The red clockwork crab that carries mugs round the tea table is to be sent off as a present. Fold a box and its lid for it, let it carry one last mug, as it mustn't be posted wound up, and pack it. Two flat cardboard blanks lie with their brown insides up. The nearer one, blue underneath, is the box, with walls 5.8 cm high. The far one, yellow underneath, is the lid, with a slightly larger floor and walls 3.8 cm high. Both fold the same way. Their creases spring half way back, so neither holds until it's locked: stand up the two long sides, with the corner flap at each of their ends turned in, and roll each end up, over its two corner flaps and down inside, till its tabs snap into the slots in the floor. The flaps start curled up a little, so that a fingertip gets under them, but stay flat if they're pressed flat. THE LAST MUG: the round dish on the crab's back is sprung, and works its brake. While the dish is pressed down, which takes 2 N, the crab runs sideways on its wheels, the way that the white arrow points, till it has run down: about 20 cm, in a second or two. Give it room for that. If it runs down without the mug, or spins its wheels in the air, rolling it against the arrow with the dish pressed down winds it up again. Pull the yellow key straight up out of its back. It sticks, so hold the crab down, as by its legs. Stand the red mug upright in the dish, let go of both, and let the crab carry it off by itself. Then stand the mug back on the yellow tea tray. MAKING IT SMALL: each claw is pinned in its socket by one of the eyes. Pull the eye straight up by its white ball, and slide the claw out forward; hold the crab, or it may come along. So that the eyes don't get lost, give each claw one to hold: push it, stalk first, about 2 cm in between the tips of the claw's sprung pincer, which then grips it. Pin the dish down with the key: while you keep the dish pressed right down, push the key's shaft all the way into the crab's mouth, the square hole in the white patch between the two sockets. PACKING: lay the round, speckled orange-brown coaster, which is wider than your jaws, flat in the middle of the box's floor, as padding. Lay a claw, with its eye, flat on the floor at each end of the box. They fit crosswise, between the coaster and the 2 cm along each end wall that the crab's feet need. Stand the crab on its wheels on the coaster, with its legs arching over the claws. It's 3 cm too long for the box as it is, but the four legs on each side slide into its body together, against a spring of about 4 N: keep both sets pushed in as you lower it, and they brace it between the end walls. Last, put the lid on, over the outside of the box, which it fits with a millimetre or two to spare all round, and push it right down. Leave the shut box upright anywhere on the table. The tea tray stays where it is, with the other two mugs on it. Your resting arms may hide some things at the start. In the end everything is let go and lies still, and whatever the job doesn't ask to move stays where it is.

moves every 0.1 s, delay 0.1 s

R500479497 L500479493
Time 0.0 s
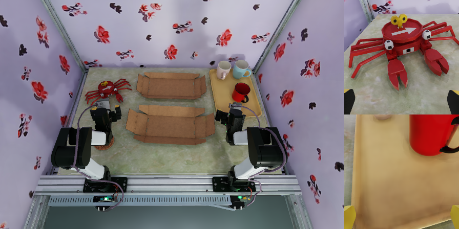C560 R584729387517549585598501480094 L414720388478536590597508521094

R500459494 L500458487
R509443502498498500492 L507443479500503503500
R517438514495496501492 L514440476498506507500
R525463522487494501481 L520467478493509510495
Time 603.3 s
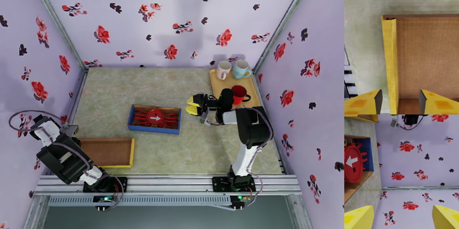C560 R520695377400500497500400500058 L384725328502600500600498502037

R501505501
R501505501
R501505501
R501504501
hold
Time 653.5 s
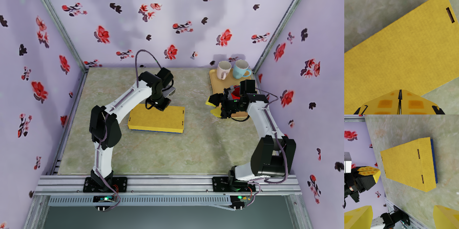C560 R546692371421555528550584478060 L491705378515598513582495443000

R500486494 L493522500499496506500
R500486494 L494521500500497505500
R500486495 L494521500500497505500
R500488497503499501500 L493519499500497505500
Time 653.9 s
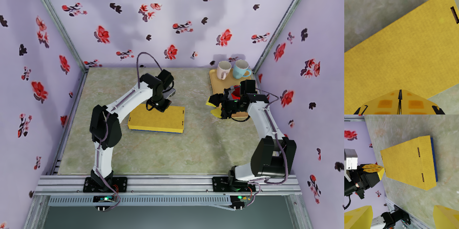C560 R546691370421555528550584478060 L491708378514598513583495444000

R500493499 L494514500500497505500
R499497499 L493511500500497505500
R499497500 L493511499500497505500
R499497500 L492511499500497505500
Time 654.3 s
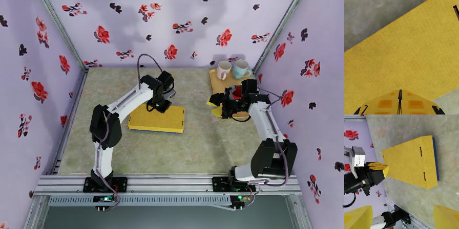C560 R546689370421555528550584479060 L491710378515598513582495444000

R499497500 L492511499500497505500
R499497500 L492511498499497506500
R499497500 L491511498499497506500
R499497500 L491511498499497506500
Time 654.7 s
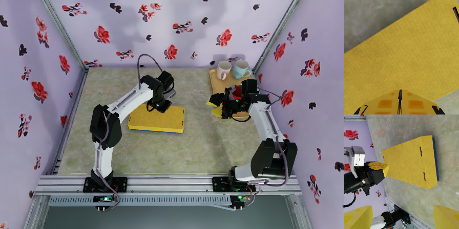C560 R546689370421555528550584479060 L491710378515598514582495444000

R498497500 L491510498499497506500
R498497500 L491510498499497506500
R498497500 L491510498499497506500
R498497500 L491510498499497506500
R498497500 L491510498499497506500
R498497500 L492510498499497505500
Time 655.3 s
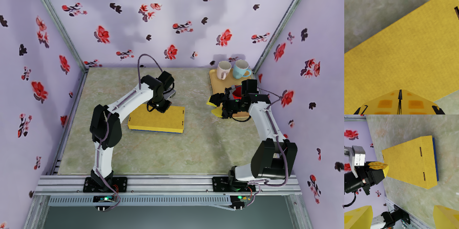C560 R546689370421555528551584479060 L491710379514598514583496444000

R498497500 L493508497499498504500
R499498500 L495505497499499502500
L497503498
L498502498
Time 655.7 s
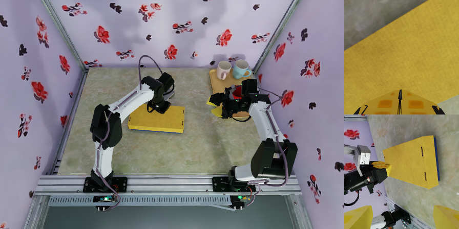C560 R546688370421554528550584480060 L490712378511599514584499445000

L499501499
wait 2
L494511500
L491520500
L491519500
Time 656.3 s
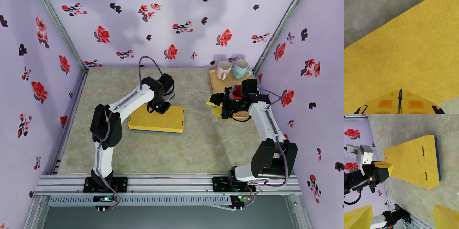C560 R546688370420554528550584480060 L489715377509599512584499445000

L493512505
L495506509504500497500
L494507509504500497500
L493503508504500498500
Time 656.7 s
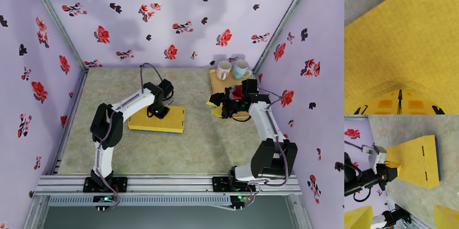C560 R546688370420554528550584480060 L487722376508599510584499446000

L494501509504500498500
L495502509504500498500
L495504508504500498500
L495507508503500498500
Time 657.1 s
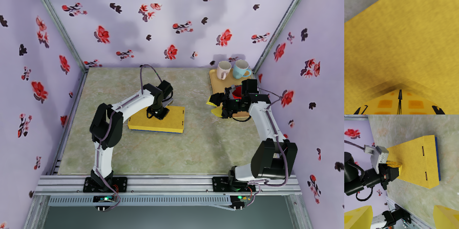C560 R546688370420554528550584480060 L487723376508599511584499446000

L495510509503500498500
L495512509
L495512509
L495512509
